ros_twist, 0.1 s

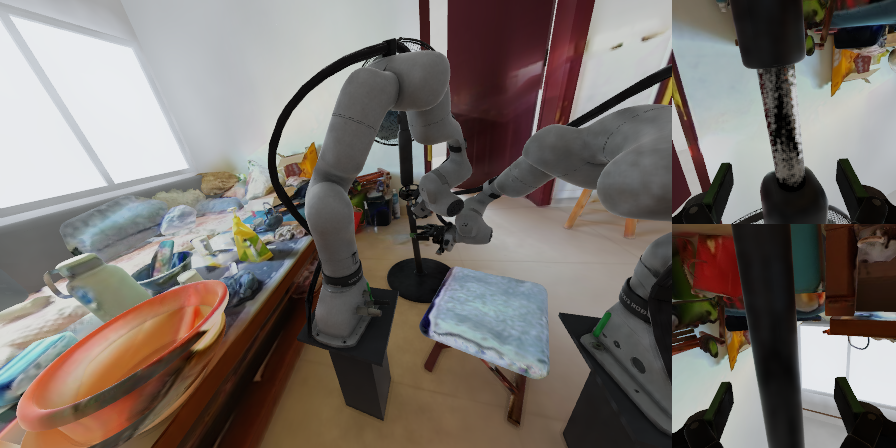R 624 173 330, 30 95 -10, -95 30 1, 90. L 621 181 572, 84 54 0, -54 84 2, 90. Camera -436 49 883, 81 45 -39, 40 -89 -20

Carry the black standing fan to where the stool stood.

right_twist: {linear: {x: 0.012, y: 0.012, z: 0.002}, angular: {x: -0.01, y: 0.00, z: -0.75}}
right_gripper: {position: 0.091}
left_twist: {linear: {x: 0.020, y: 0.013, z: 0.000}, angular: {x: -0.01, y: 0.00, z: -0.80}}
left_gripper: {position: 0.091}
